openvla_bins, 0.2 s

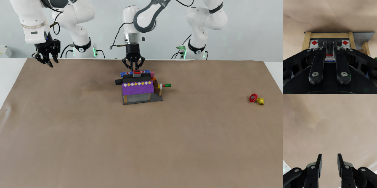R -408 -145 847, -4 60 80, -50 68 -54, 32. L -40 -122 1055, 5 94 33, 99 -9 11, 17. Camera 853, 3 -60 -80

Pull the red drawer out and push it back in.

128 128 128 128 128 128 90 127 125 130 128 128 128 0
